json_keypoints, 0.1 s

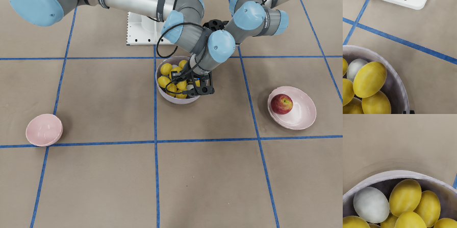R 378 95 75, -25 -25 -93, 19 -96 21, 44. L 313 194 69, -11 -26 -96, -40 89 -19, 6. Camera 851 -3 802, -42 6 -91, 5 100 5
{"right": {"points": [408.1, 125.6, 186.8, 371.8, 126.1, 68.0, 384.1, 64.8, 81.2]}, "left": {"points": [325.9, 224.4, 184.1, 307.5, 205.3, 66.4, 318.0, 181.9, 71.4]}}

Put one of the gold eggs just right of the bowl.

{"right": {"points": [412.9, 125.4, 206.0, 380.6, 106.8, 91.3, 385.0, 83.9, 96.2]}, "left": {"points": [325.8, 224.8, 184.1, 308.7, 202.7, 67.0, 316.8, 184.9, 70.8]}}
